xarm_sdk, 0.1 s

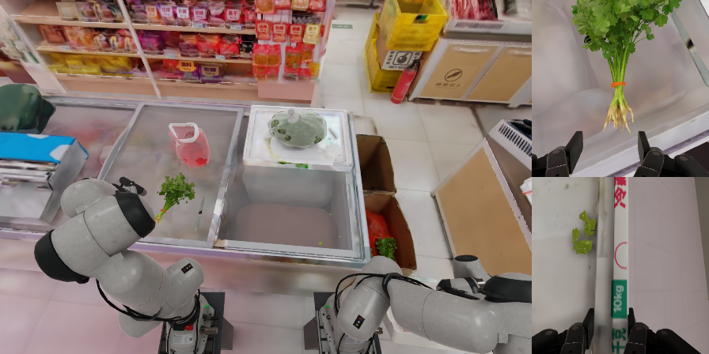R -102 -789 56, -70 -26 -67, -70 8 71, 37. L 385 550 169, 23 -13 -97, -50 -87 0, 61. Camera -151 -2 1255, 55 1 -83, 0 -100 -1
right.set_servo_cartesian([-102.0, -789.5, 55.8, 133.4, -13.8, -82.7])
right.set_gripper_position(349)
left.set_servo_cartesian([384.5, 550.1, 168.8, -179.7, -15.1, -30.1])
left.set_gripper_position(586)

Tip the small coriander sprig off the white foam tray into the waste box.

right.set_servo_cartesian([-102.2, -788.6, 69.1, 133.3, -13.6, -82.7])
right.set_gripper_position(0)
left.set_servo_cartesian([384.4, 549.9, 168.7, -179.8, -15.1, -30.1])
left.set_gripper_position(587)
